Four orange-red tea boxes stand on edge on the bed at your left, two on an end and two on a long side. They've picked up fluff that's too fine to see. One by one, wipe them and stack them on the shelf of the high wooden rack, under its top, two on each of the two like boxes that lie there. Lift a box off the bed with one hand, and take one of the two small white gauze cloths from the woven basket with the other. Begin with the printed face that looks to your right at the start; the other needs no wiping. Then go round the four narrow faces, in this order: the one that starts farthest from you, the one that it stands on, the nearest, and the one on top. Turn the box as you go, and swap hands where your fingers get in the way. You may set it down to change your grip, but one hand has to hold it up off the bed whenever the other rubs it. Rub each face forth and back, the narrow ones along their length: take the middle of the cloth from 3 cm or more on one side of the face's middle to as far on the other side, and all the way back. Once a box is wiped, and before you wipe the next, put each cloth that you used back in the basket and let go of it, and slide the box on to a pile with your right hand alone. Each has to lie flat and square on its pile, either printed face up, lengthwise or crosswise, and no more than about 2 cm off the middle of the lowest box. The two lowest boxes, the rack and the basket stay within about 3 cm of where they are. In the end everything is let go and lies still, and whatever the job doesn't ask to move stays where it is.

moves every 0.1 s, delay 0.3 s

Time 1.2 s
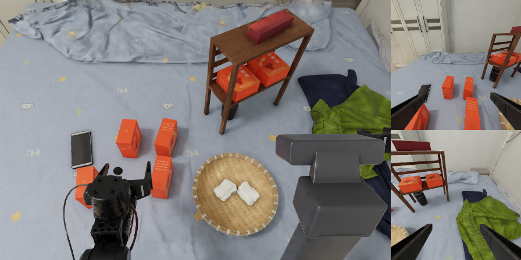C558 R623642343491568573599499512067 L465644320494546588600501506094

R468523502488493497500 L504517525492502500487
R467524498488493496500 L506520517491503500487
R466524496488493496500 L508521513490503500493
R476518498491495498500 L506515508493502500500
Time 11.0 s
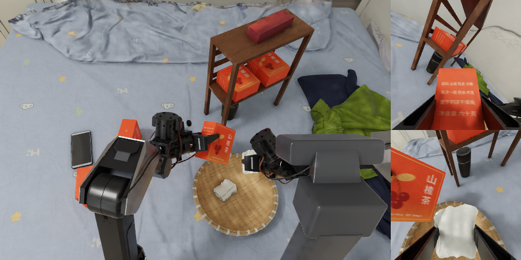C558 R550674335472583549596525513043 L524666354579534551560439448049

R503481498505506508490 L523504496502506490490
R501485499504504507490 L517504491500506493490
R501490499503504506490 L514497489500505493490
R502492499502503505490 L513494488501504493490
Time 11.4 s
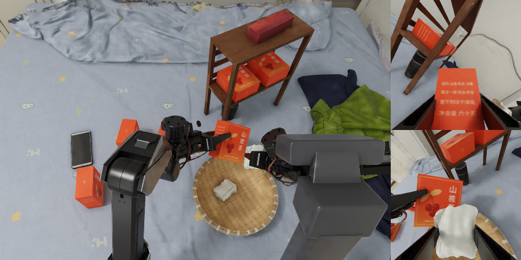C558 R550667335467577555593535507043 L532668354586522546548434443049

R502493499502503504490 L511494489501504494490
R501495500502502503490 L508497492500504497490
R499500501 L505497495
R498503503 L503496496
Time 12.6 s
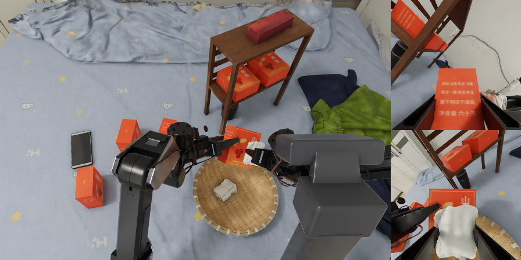C558 R550664337464570561590544503043 L538667350591513540537429440049

hold
R501497497
R504492493
R503497494498498497490 L487499507
R501503496497496494490 L474499514
R500505499497496495490 L473499518501497501490
R499511500496495494490 L472499519502498502490
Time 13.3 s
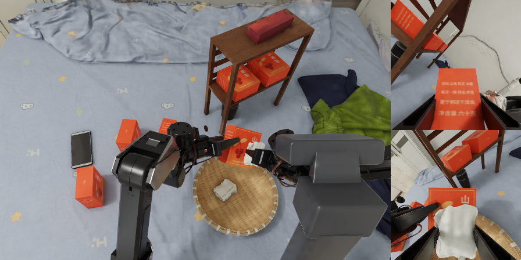C558 R551664335465572560591542503043 L538667349592513537534429439049

R499516500496494492490 L470499517
R499519501496494491490 L463499522502498502490
R499524499494492489490 L462499522502498502490
R499528499493491488490 L463500521
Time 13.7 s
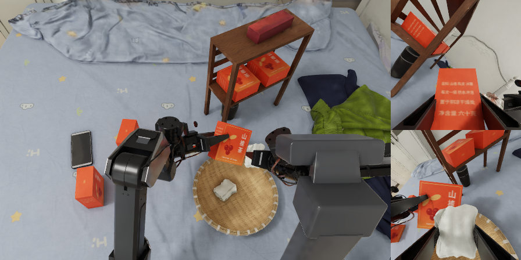C558 R550666335466576555593536508043 L528667354592513537535429438049

R500522499494493491490 L472501517
R500524497493492490490 L485503509
R501526495492489488490 L496503503
R501530492491488486490 L498502502
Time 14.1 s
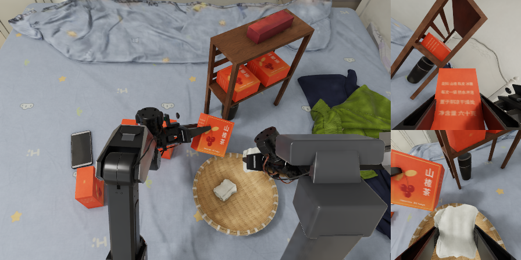C558 R550674335471584546596523517043 L515666360591513538536431437049

R502530489490488486490 L498502502
R502528488490487487490 L498502502
R503526488490487487490 L498502501
R505524487489488488490 L499502501
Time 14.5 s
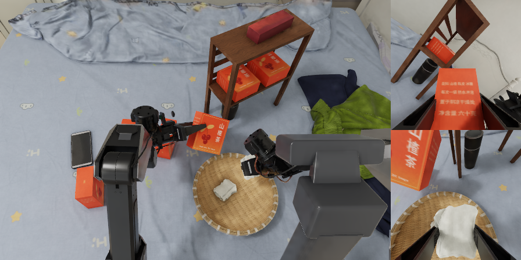C558 R550683332480592533595510530043 L513666362591514539537431438049

R505523486489487489490
R504522486489488489490
R503522486489489489490
R501523489491490491490
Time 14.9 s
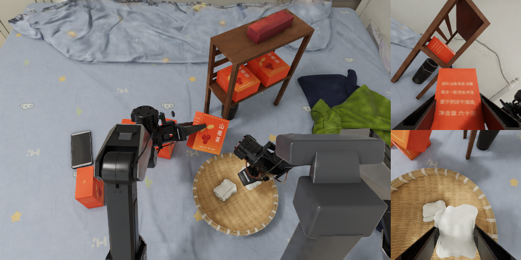C558 R552693327493599516587498550043 L513666362591514539537431438049

R502525490492492492490
R503531494495496495490
R503536497498498497490
R504536498
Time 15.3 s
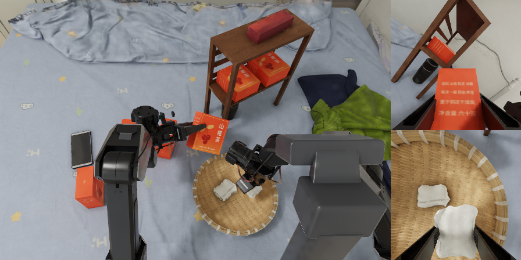C558 R553701323504600503579495562043 L513666362591514539537431438049

R505533497
R504520498499500499521
R503508498499500499521
R501501499500500500516
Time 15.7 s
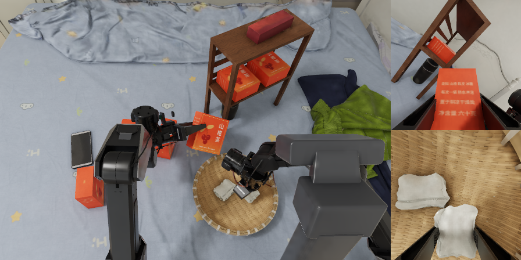C558 R553712323506600502577494563043 L513666362591514539537431438049

hold
hold
hold
hold
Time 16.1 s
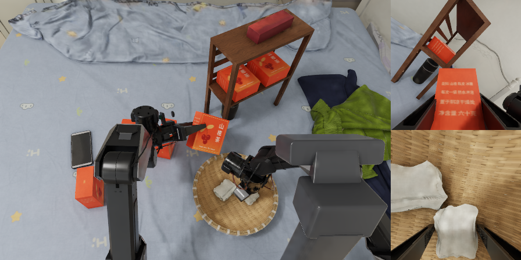C558 R554716322507600501577494563062 L513666362591514539537431438049

R499490500
R499481500
R498474501
R496474501
R496478501
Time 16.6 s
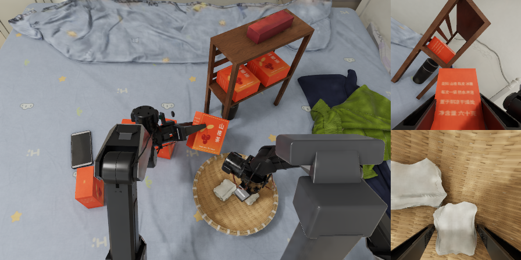C558 R555714322508600501577494563062 L513666362591514539537431438049

R498483501
R499486501
R499492501
R499496500
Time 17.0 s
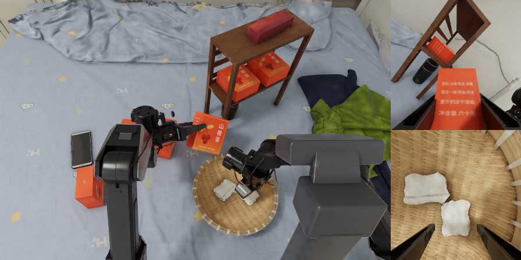C558 R554706322507600501577494563062 L513666362591514539537431438049

R500502500
R500505500
R501508500
R501507499
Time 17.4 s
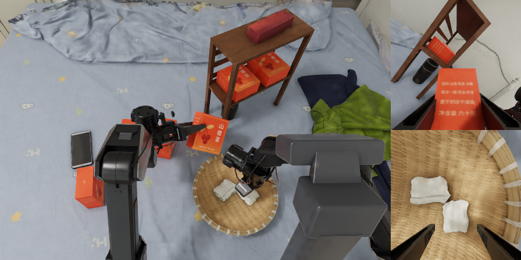C558 R553704322506600501577495563062 L513666362591514539537431438049

R501507499
R501508499
R501507499
R502505499
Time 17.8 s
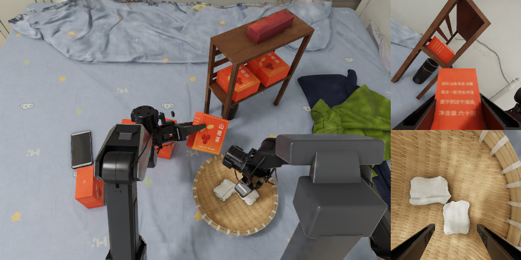C558 R553705322505600502578495563062 L513666362591514539537431438049

R501503500
R501502500
R501502500
R500502499
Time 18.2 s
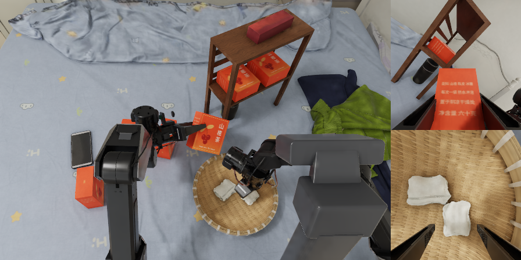C558 R553707322506600502577495563062 L513666362591514539537431438049

R500502499
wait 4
R501507501
R501512501500501500500
R502512500
R502511499
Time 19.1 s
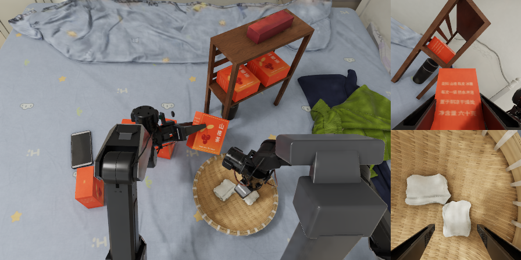C558 R553707322506600502577495563062 L513666362591514539537431438049

R501509500
R502509500
R501507500
R501507500
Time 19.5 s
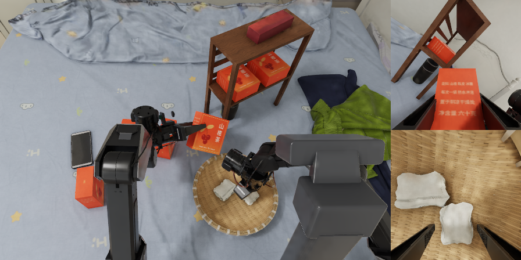C558 R553712322506600502578494562062 L513666362591514539537431438049

R501507500
R501506500
R501504499
R500503500
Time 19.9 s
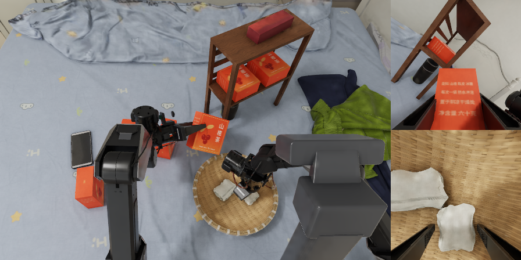C558 R553714322506600502578494562062 L513666362591514539537431438049

R501502500499500500460
R501501500499500500460
R500501500500500500460
R500500500500500500460
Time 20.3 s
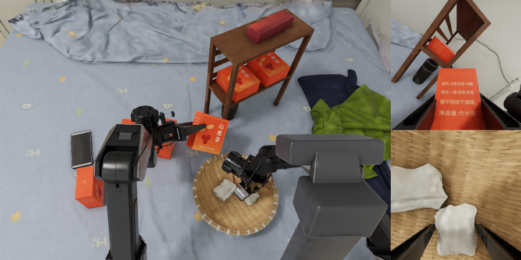C558 R554716322506600502578494562048 L513666362591514539537431438049

R500500500500500500460
R500500500500500500460
hold
hold
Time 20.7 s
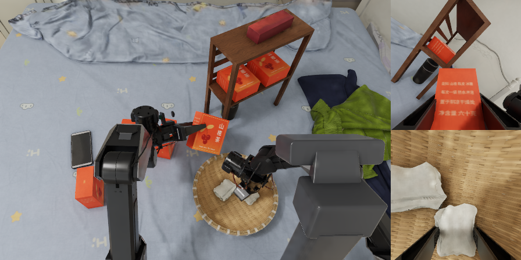C558 R554716322506600501578494562043 L513666362591514539537431438049

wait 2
R499492500
R499485500
R497472501
R496462501
R494466503
R496467506504504505490
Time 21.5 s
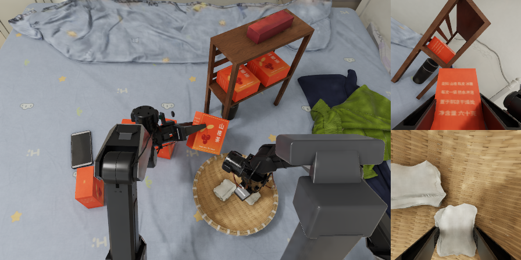C558 R555713321509600499578494563043 L513666362591514539537431438049

R499466507505507507490
R500463509507509510490
R500463511508511512490
R501465511509513513490
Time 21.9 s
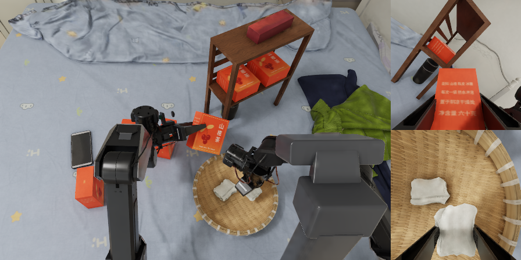C558 R554701323504600502581495559043 L513666362591514539537431438049

R502467511510513514490
R503468510510513514490 L509500495
R503468509510514514490 L518500490
R502468508510513514490 L527500485
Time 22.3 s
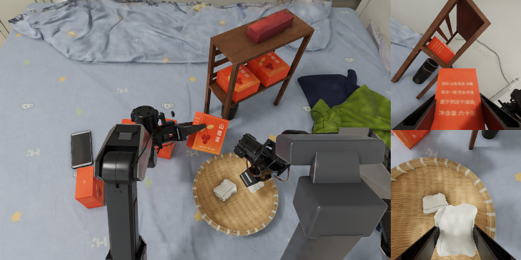C558 R553691326491599512589503546043 L513666362591514539537431438049

R501468506510513513490 L531499483499501499490
R500468505511513513490 L531498483
R499469504511513514490 L530498482499501498490
R499471503510513514490 L530498482
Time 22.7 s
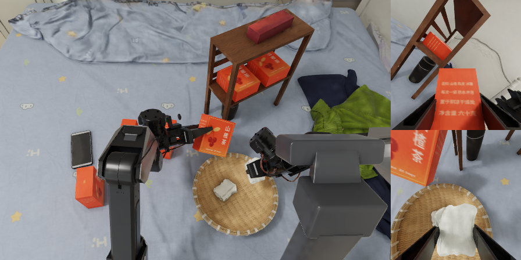C558 R553679330476592529595516528043 L521667359590514540538431438049

R499474503509512512490 L529500483
R499483502506507508490 L520500488
R498485502506506508490 L516500490499501498490
R498486504506509508490 L515501491
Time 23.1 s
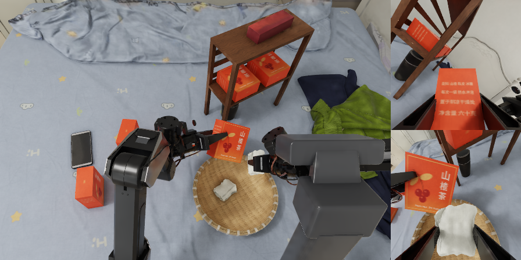C558 R553669332467582547594530513043 L532667353591513540538431438049

R498487502505507507490 L514502490
R497489504505506507490 L508501494
R497491506505507507490 L503500497
R498494504503505505490 L502500498
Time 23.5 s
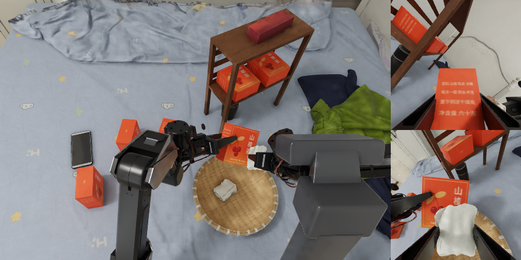C558 R552665333465576555593537507043 L537667351591512540536430438049

R499499502 L502500499
R498503503 L502500498
R498504504 L501500498
R497505505
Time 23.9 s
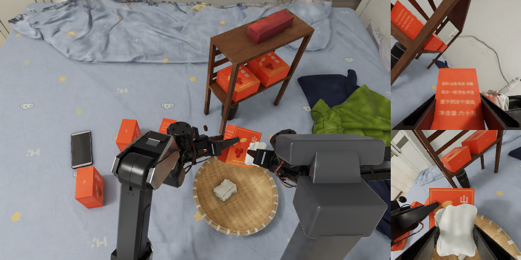C558 R551663335464571561590544503043 L538667350591512539536430439049

R498505505
R498503503
hold
hold
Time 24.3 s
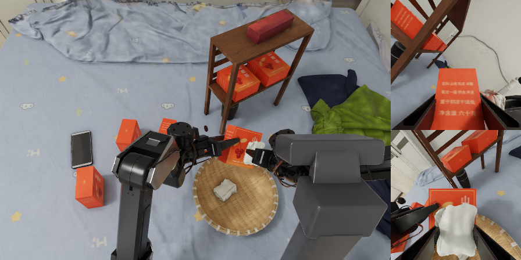C558 R550664336464570561590544502043 L538667350591512539536430439049

R499498501
hold
hold
hold
hold
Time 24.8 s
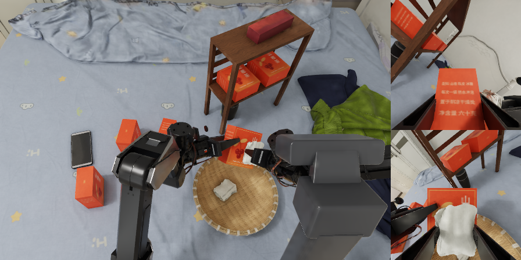C558 R550665337464570561590544502043 L538667350591512539536430439049

R496512496
R491524493501500499490
R490533487
R489532485499499497490
R492522491
R496515496
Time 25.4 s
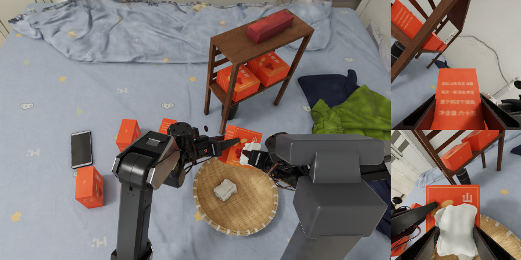C558 R547670336464569563589545502043 L538667350591512539536430439049

R502503507
R506495515
R509486524
R513478532 L502498498
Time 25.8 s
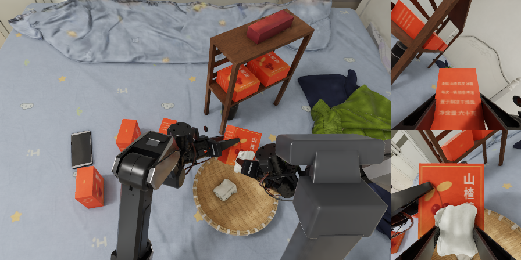C558 R545675334464569563590544503043 L538667350591513540537429439049

R512480529501503501490 L503499496
R512479529502503502490 L503499496
R512478531 L503500497
R511482525 L502500498
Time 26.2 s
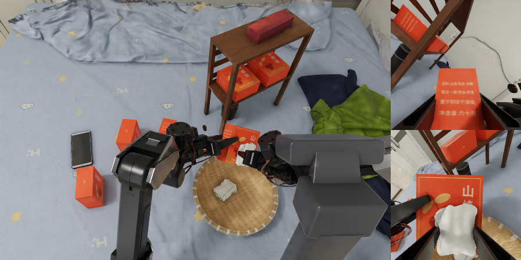C558 R546671341463571560590543504043 L537667351590513541538430439049

R509485520502503501490 L502499498
R507490515
R502499504
R498509492
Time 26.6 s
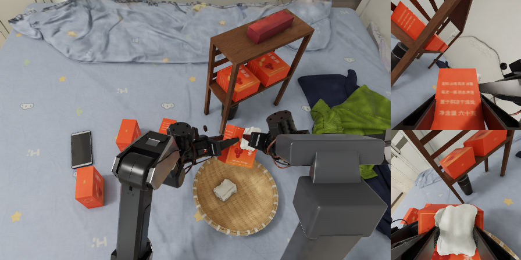C558 R549664349463570561590544504043 L537667350591513540537430439049

R493519478
R491525470 L500498502
R491524471497498498490 L500496503
R491527471497498497490 L499496503
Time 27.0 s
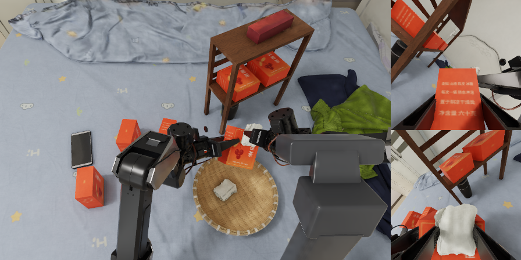C558 R550664350464567565589545502043 L538668349591514539536428440049

R490528469498499498490 L499497503
R492529469497497497490 L499498503
R494526474496497496490 L499498503
R496522478497499497490 L499499502
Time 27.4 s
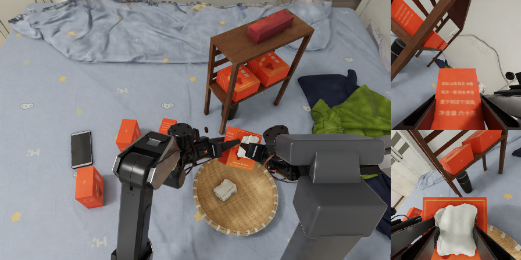C558 R546669341463566565588547502043 L538668349591513539536429439049

R499513483498499498490
R503508485498498497490
R507496490
R510487491 L499503500
